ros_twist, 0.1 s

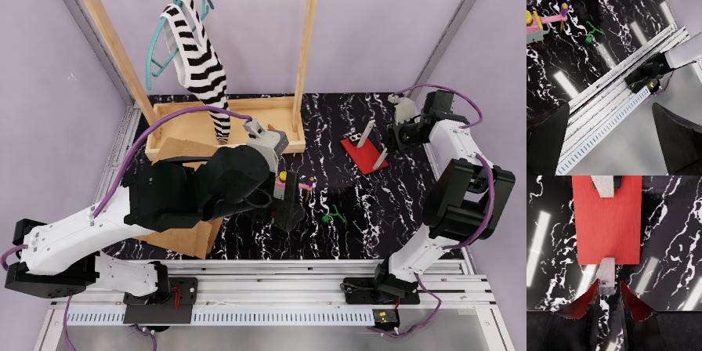R 408 -381 125, 53 25 -81, 39 -92 -2, 21. L 113 -23 347, 45 -67 -60, -55 -73 41, 88. Camera -118 7 853, 51 2 -86, 0 -100 -2

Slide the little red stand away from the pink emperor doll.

right_twist: {linear: {x: -0.038, y: -0.028, z: -0.004}, angular: {x: 0.00, y: 0.02, z: -0.69}}
right_gripper: {position: 0.009}
left_twist: {linear: {x: 0.000, y: 0.000, z: 0.000}, angular: {x: 0.00, y: 0.00, z: 0.00}}
left_gripper: {position: 0.088}
